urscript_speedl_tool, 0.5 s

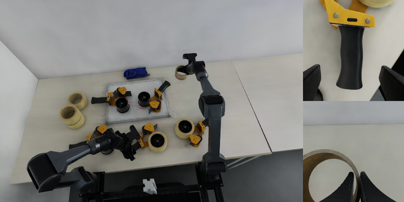R 222 898 746, -4 83 56, 100 0 7, 7. L -133 902 242, 16 98 11, 54 0 -84, 73. Camera 1001, -2 87 50, 100 2 0

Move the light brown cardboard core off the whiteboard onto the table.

speedl(in_tool([-0.028, 0.002, 0.038, 0.00, 0.00, 0.00]), a=5) # right
rq_move(255) # right
speedl(in_tool([0.000, 0.000, 0.000, 0.00, 0.00, 0.00]), a=5) # left
rq_move(66) # left
